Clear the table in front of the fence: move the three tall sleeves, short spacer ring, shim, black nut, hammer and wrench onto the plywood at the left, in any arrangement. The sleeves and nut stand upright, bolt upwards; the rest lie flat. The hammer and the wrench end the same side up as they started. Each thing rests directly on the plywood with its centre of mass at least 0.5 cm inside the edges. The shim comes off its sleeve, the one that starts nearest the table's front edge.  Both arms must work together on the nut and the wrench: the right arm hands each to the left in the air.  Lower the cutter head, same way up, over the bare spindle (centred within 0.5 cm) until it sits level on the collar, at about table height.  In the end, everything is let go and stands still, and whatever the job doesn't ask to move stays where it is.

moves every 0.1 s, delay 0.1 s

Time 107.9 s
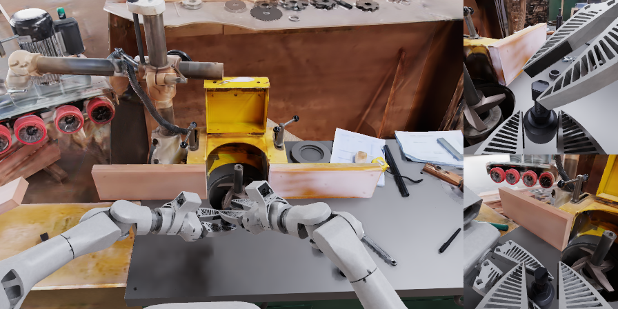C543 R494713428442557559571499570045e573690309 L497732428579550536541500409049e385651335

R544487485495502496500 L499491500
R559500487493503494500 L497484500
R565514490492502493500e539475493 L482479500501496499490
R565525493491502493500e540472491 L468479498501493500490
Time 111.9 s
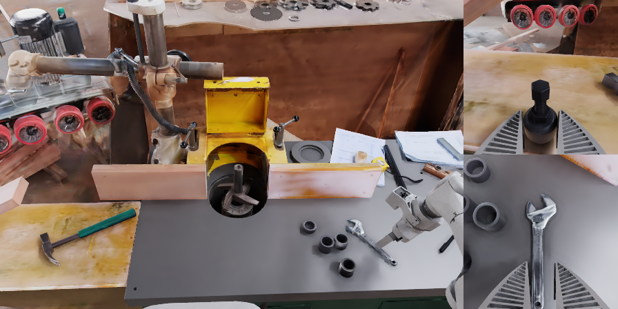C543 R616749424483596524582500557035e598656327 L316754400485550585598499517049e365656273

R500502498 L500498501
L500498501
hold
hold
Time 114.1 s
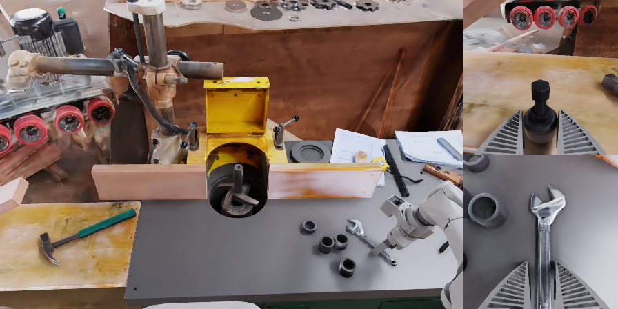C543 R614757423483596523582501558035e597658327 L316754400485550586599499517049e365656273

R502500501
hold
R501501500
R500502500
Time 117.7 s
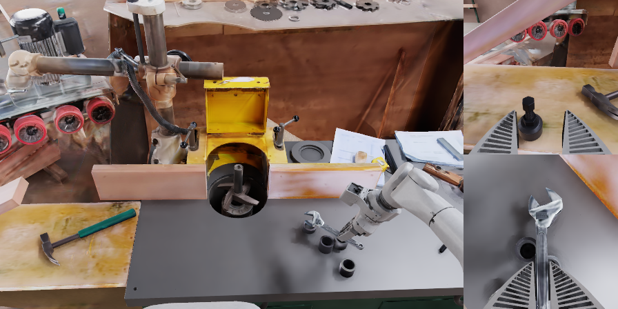C543 R576742424477594523553492585018e602654323 L328736391492547588600501508067e362643259

R431491509505480499490e487510513 L568499495498516503500
R431491509505480499490e485510516 L567494506500516503495e500496497
R429493507504480500490 L568491511501516504500e500499501
R430492507504480500490 L567492512501516503500
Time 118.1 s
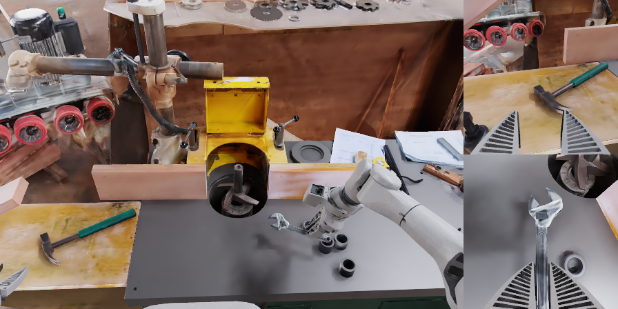C543 R550740425472594521528487595018e596658328 L355734393510548587599506485061e362637257

R430488511505480500490 L567491513501516503500
R429489510505480499490 L568490513500517503495
R429489510505480499490 L568489513501517504495
R433489509505482500490 L568491512501517504500e499502516
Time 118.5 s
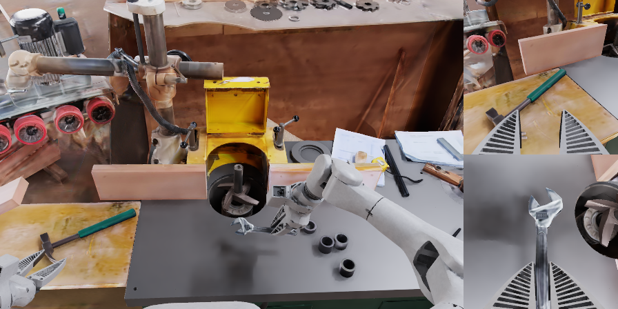C543 R526738427469593518504482598018e589659335 L378731398525548584593510466057e361636261

R438489509505483500490 L567490514501517504500e500505518
R446491507504484499490 L566485517501516503496
R451491507504486500490e479490521 L566484518502516503495
R461492506503489500490e484489517 L567485516502517504495e501502531
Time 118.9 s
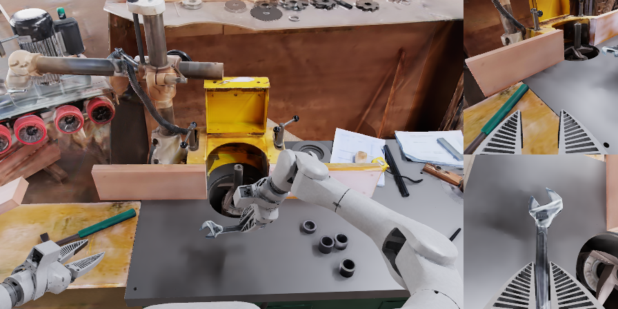C543 R501737427466593515479477595018e578659344 L409729404544550575581514443052e360636272

R469489507503492500490 L565481519503517504500e502506531
R477492505502494500490 L564477523503516504500
R484495503501495500490 L563473526504516504500
R492496503 L563469529506516504495e507531529
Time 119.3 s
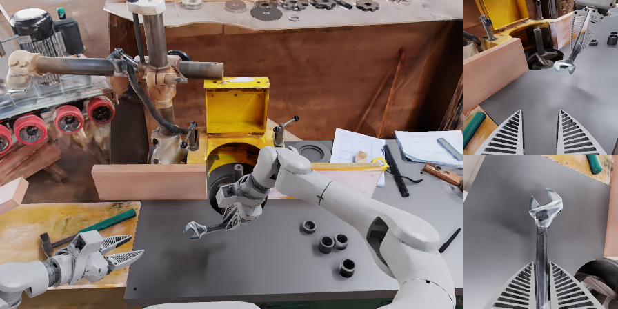C543 R493735429465593514472475593018e573657348 L433728406557553563566516427050e361639284

R496497502e503490504 L564467530506516503495e512542530
R499499501e505488504 L565471526504515502500
R499493505 L561474524504514502500
R499494504 L552477523504512501500
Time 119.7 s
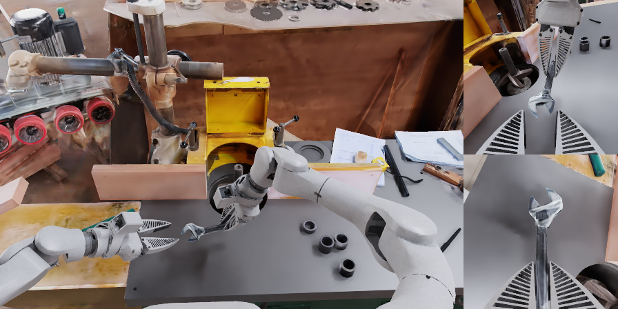C543 R492735429465593514471475592018e573655349 L461722414569554548543522413045e366652299

R498497501 L546483520503510501500
R499499500 L536491515502508501495
L529495512502507501495
Re504491502 L517501509501504501500
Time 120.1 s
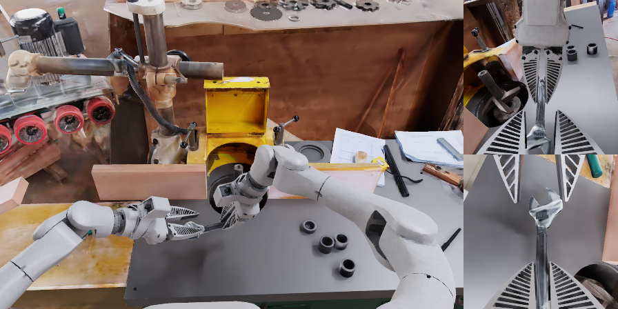C543 R491734429465593514470475592018e573654350 L475720419573555540532524409041e372657310

Re505490503 L509502506
R501496504 L503502503
L501500502
hold
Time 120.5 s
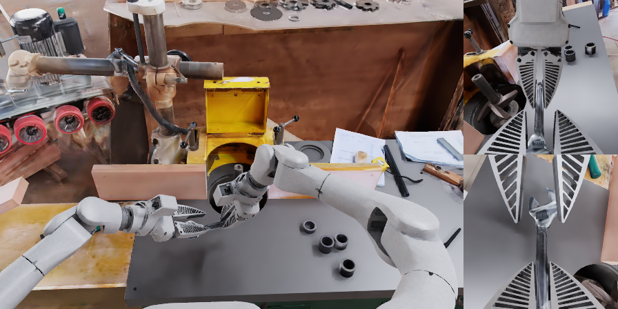C543 R491734429465593514470475592018e574652350 L478721421574555539530525408040e374659314

hold
hold
hold
hold
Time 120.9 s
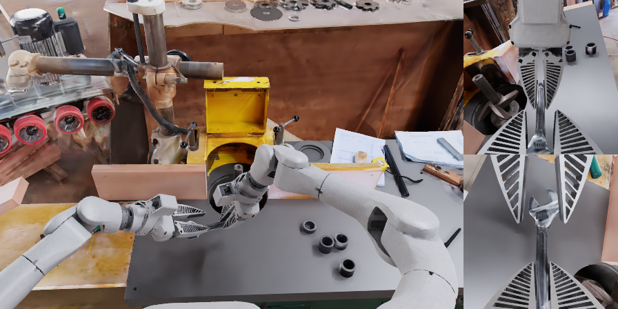C543 R491734429465593514470475592018e574652350 L478721421574555539530525408040e374659315

hold
hold
L503507503500501500500
L506513506
L508517509500502499500
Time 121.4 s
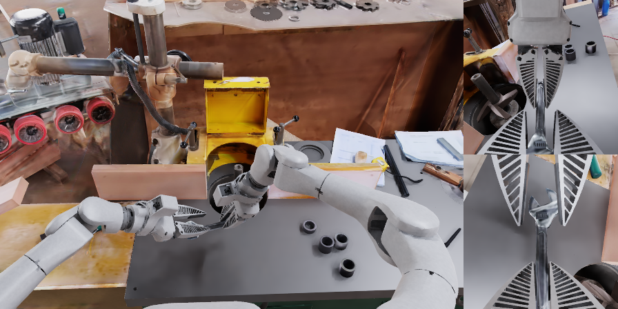C543 R491734429465593514470475592018e574652350 L479723422574555539529525408040e375659316

L510519510
L509516509
L508513507
L505509506
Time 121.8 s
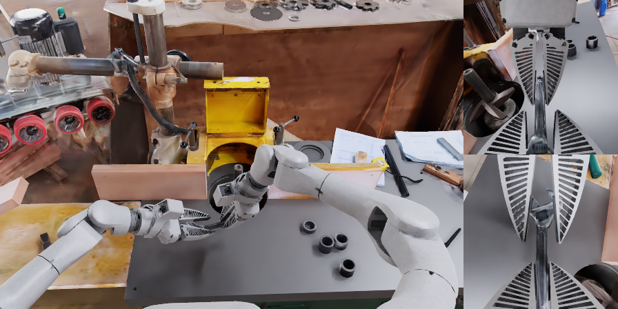C543 R491734429465593514470475592018e574652350 L482731425575555537528525407040e380663319

L504506505
L502502503501500500466
L501500502501500500466
L500499501500500500487
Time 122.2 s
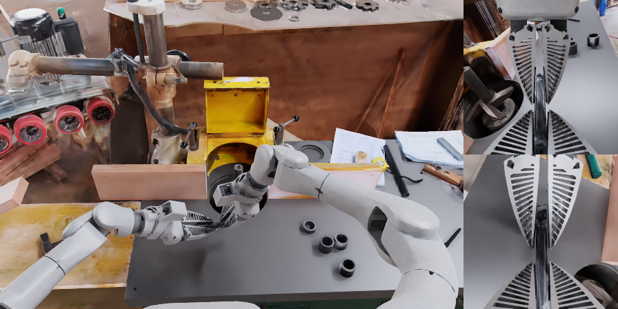C543 R491734429465593514470475592018e574652350 L483733426575555537527525407019e382664321

L500499501500500500488
L500499501500500500488
L500499501500500500488
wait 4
R500500500500500500524
R500500500500500500524
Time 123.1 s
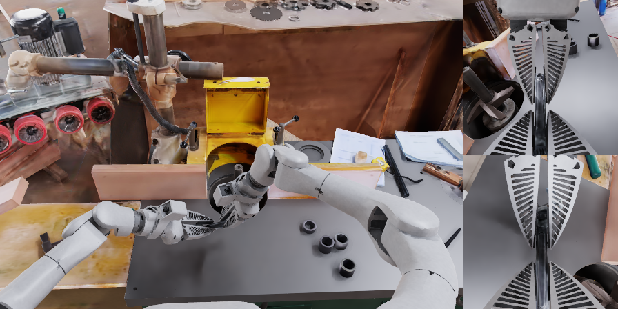C543 R491734429465593514470475592020e574652351 L483733426575555537527525407019e382664321

R500500500500500500521
hold
R502492499
R504484498
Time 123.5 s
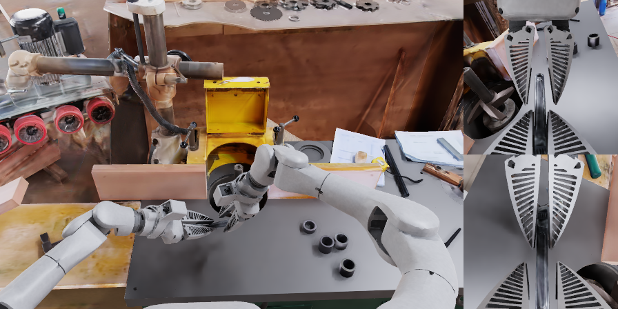C543 R491734429465593514470475592041e575651350 L483733426575555537527525407019e382664321

R513472497500502502500e519483497
R521464495500504503500e527480492
R543472493500509505500 L500492500
R557482487498512509500 L499484500
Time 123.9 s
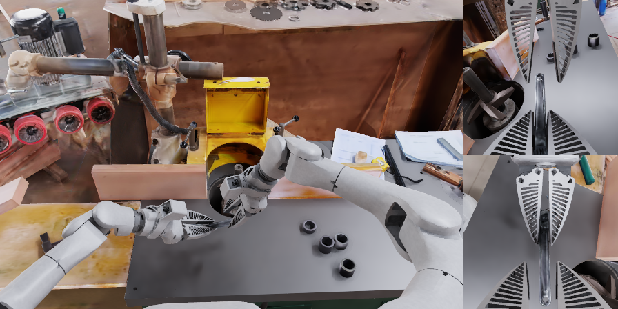C543 R497723426461591514473474593041e583647347 L483733426575555537527525407019e381663321

R568503483497515510508 L486477499500496499490
R568516480497515511508 L473476498499491498490
R567522478496515512508 L453496495498485498490
R567522479496515512505 L440513492497481498490
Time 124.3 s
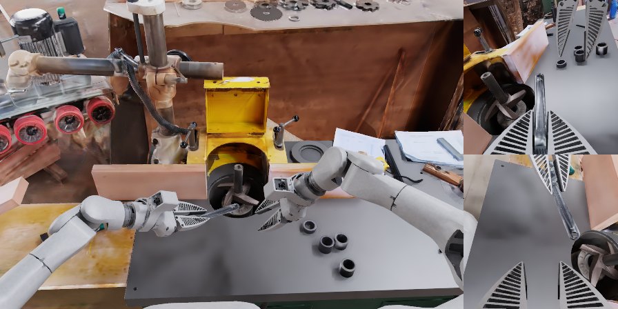C543 R523723420449583520499477597050e602645327 L473721428572551547540525412019e375660313

R568521480496515511506 L433523489496480498490
R568521480496515511500 L433523487495480498490
R567521480496515511506e512501460 L434523487495480498490
R567523478496514511500e508504466 L435523487496480498490
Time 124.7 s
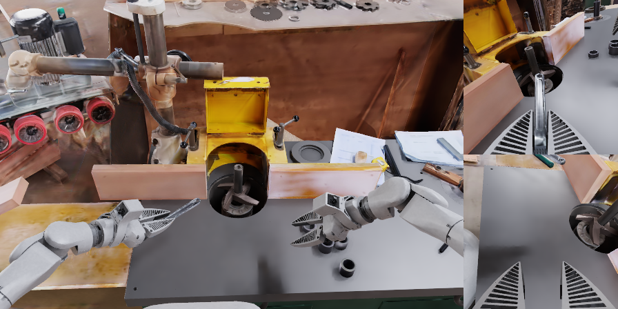C543 R549728416439574528523483596057e611645310 L445725427557550565566520427019e367656296

R563529472495513511506 L435524486496480497490
R560524476496513510500 L437522487496480497490
R551519481497511509500 L437521487496480497490e497502466
R545517483497509508500 L438520488496480496490e500506467
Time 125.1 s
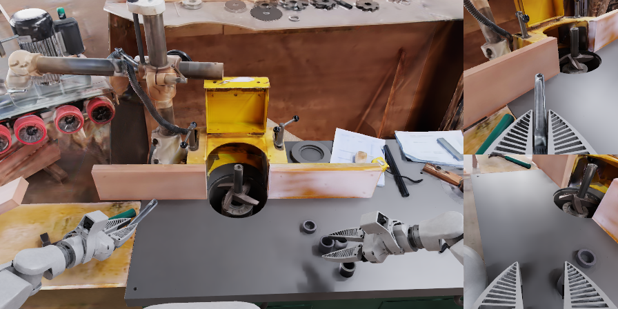C543 R572736408434566535541493591062e613647302 L417729425537550579585516450019e364653282

R534514487497507506500 L438524487495479495490
R527512489498506505500 L435522489495479496490
R518509492499505503505 L435519490496479497490
R512509493499503502505 L435518491497479497490
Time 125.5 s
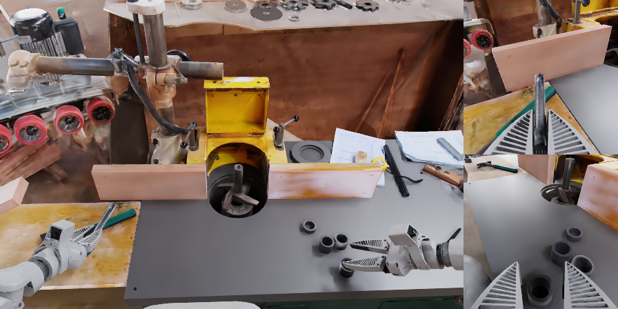C543 R583739405432562539549498587063e612651301 L394734422518551584596509474019e365656273

R506505496e498508499 L435517492497479496490
R501504497 L434515493497479496490
R500507494 L436513493497479496490
R500505495 L438512495497480496490e509518497
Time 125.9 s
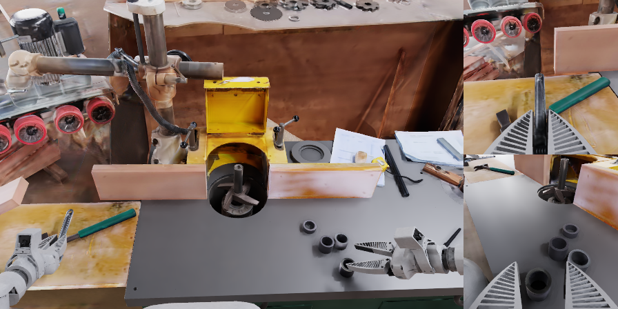C543 R585740404432560541551499586066e611652300 L364740418492554584600503508019e367661268

R500503497 L444510497498482497490e509518501
R501503497 L450509498499483497490
R501503499 L462514499499487498490
L472521500500491499490
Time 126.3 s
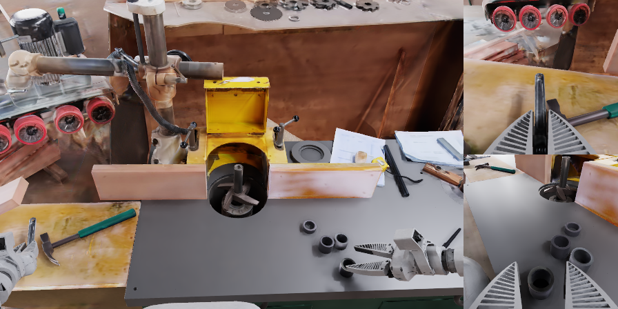C543 R585741404432561540551500586066e611653300 L345744416476557579596500529019e370666269

L486523501500496499490
L493519503
L498513503
L499508502
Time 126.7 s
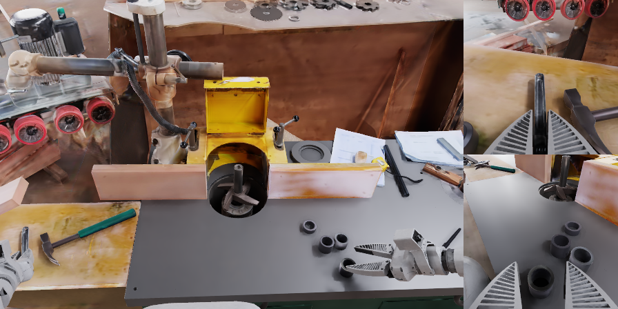C543 R585741404432561540551500586066e611653300 L340754416473558577594500534019e372669272

L500502502
L500499502
L500498502
L500498502
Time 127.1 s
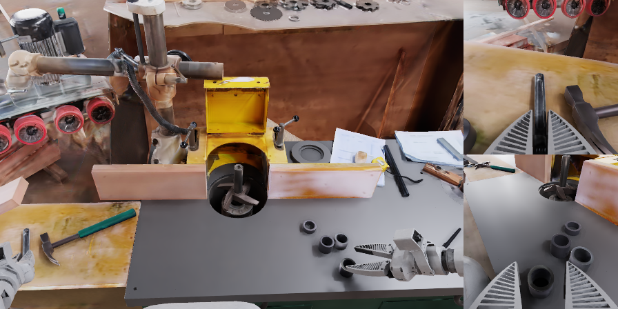C543 R585741404432561540551500586066e611653300 L339755416473558577594499534019e372670273

hold
hold
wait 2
R499507500 L500500500500499500520
R498514501 L500500500500499500520
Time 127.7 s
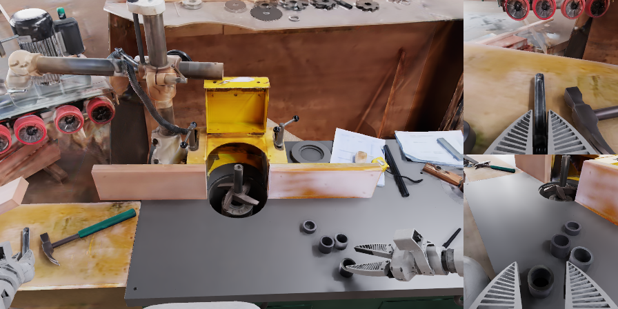C543 R586742404432561540551500586066e610654301 L339755416472557577594499534022e372670273

R495520502 L500500500500500500515
R493524501
R492523500 L502494495
R493519500 L503487490
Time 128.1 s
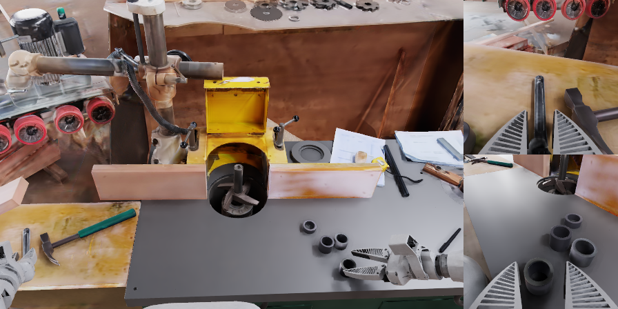C543 R584750405432561541551500586066e607660304 L339753417472556578594499534036e372669271

R495513500 L506479480
R496509500 L508474472
R497505499500499500460 L512479465
R497502499500499500460 L515487460
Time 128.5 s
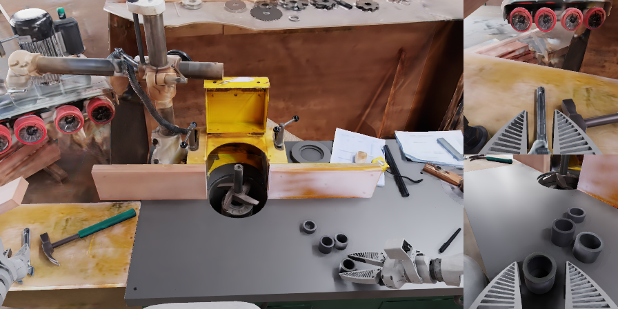C543 R583754405432561540551500586047e605663306 L341739409472555578594499535036e371665261

R498500499500499500476 L514496462
R498500499500499500477 L513501466
R499500499500500500477 L509504474
L506504481
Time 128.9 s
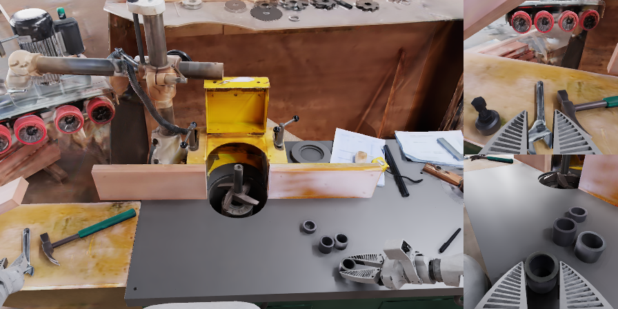C543 R583754405432561540551500586047e604664306 L346736398472556578594499534036e372662251

L502504489
L501504494
L501504496
L501503497
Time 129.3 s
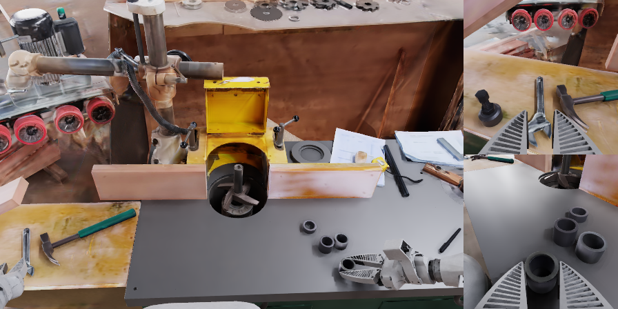C543 R583754405432561540551500586047e605663306 L347736396472557578594499534036e373661248

L500503497
L500503497
L500502498
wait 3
R498492501
R497484501
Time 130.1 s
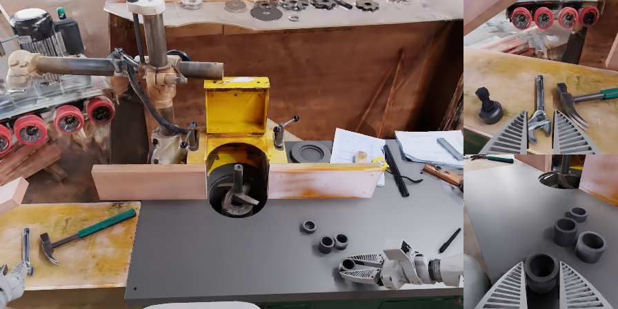C543 R582753405432561540551500586047e606661304 L347737395472557577594499534036e373661248

R485478501
R472475503
R454481503
R443487505500501499490
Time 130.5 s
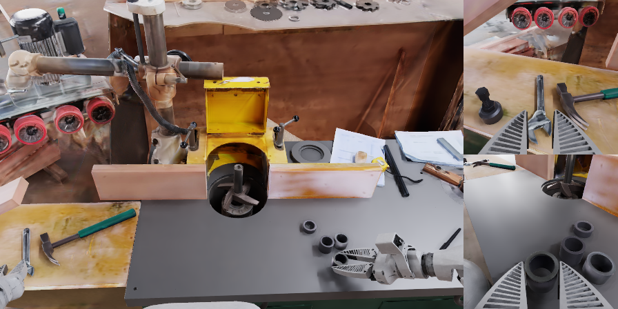C543 R571746405432562540552501586047e611653300 L347737395472557577594499534036e373661248

R436491506
R435494506
R434495507501500500490
R433495508e496512503
